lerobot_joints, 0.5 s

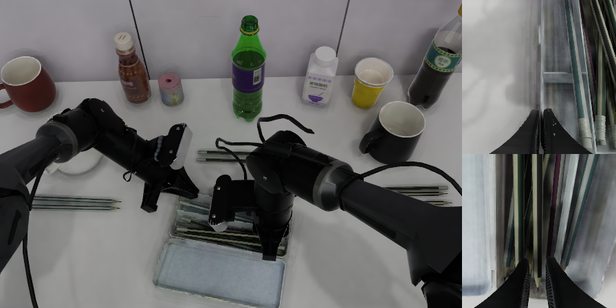R joints 40 114 -83 -2 64 -43, 289 -53 41, -2 0 -100, 99 -11 -2, 11. L joints -11 123 -86 -46 65 112, 372 81 28, -15 -65 -75, -98 21 2, 2. Camera 5 1 713, 55 1 -84, 0 -100 -1
{"right_j1.pos": 40.0, "right_j2.pos": 114.1, "right_j3.pos": -82.9, "right_j4.pos": -2.0, "right_j5.pos": 64.3, "right_j6.pos": -42.7, "right_grip.pos": 11, "left_j1.pos": -11.0, "left_j2.pos": 122.6, "left_j3.pos": -85.8, "left_j4.pos": -45.6, "left_j5.pos": 65.5, "left_j6.pos": 111.7, "left_grip.pos": 2}

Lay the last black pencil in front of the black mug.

{"right_j1.pos": 40.1, "right_j2.pos": 114.1, "right_j3.pos": -82.6, "right_j4.pos": -2.8, "right_j5.pos": 64.0, "right_j6.pos": -42.7, "right_grip.pos": 10, "left_j1.pos": -11.0, "left_j2.pos": 122.6, "left_j3.pos": -85.8, "left_j4.pos": -45.6, "left_j5.pos": 65.5, "left_j6.pos": 111.7, "left_grip.pos": 0}
